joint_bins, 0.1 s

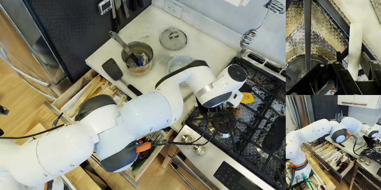R joints -28 67 14 -50 -6 120 18, 763 -266 60, 11 8 -99, 62 78 13, 35. Camera 232 -321 979, 34 31 -89, 68 -74 0

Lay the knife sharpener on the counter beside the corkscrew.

128 128 128 128 128 128 128 101
